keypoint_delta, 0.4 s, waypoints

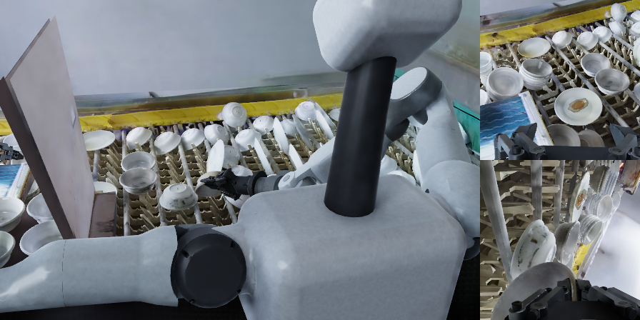R -103 676 1142, -81 24 54, -39 -91 -18, 8. L -534 489 945, 19 60 78, 97 1 -24, 89. Camera 783, 0 47 88, 100 0 0

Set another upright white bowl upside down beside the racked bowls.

R499529499496492498503506502 L500500500496500501504500499
